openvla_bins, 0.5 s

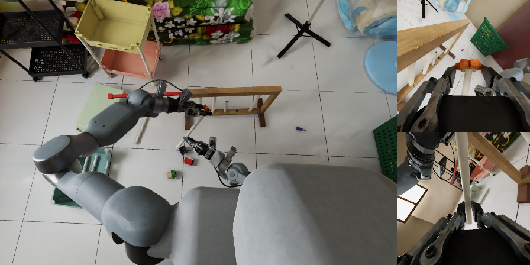R -64 26 1032, -82 -53 22, 37 -20 91, 15. L 42 -97 956, 92 9 39, 29 52 -80, 54. Camera 1201, 0 -28 -96

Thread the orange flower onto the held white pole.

129 127 129 128 129 129 0 126 131 130 140 147 114 31
